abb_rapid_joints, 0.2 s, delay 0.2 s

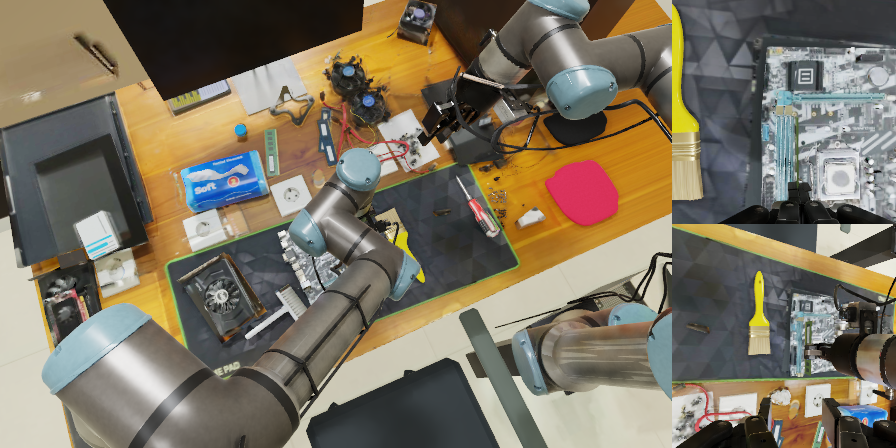R joints 81 -93 103 -94 -62 -13, 468 -232 293, -2 48 -88, -5 87 48, 45. L joints 30 -61 95 -121 -88 -62, 431 -39 56, 0 8 -100, -4 100 8, 3. Camera 126 109 1082, 30 -13 -95, -38 -92 0
T_ROB_R: MoveAbsJ [81.5,-93.2,103.1,-93.6,-62.1,-13.5], vmax, fine, tool0;
T_ROB_R: g_MoveTo 45.2;
T_ROB_L: MoveAbsJ [29.8,-60.8,95.2,-120.7,-87.8,-62.4], vmax, fine, tool0;
T_ROB_L: g_MoveTo 2.8;

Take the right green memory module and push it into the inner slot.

T_ROB_R: g_MoveTo 45.7;
T_ROB_L: MoveAbsJ [29.8,-59.8,95.7,-122.2,-87.8,-62.3], vmax, fine, tool0;
T_ROB_L: g_MoveTo 0.0;
